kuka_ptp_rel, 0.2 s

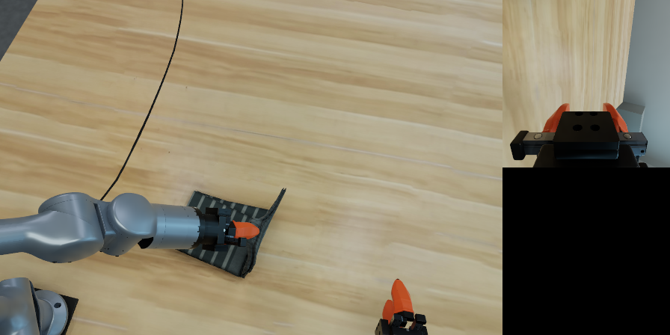R joints 107 93 -49 68 -55 26, 154 -222 184, 85 4 -53, 53 1 85, 45. L joints -55 89 -53 7 -7 -59, 214 33 181, 28 -67 -69, 11 73 -67, 12. Camera 28 -7 918, 38 8 -92, 20 -98 0

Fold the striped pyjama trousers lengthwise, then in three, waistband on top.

R: GRIP(45.6)
L: PTP_REL {A1 2.69, A2 -1.86, A3 3.38, A4 -2.85, A5 -2.67, A6 0.78}
L: GRIP(0.0)
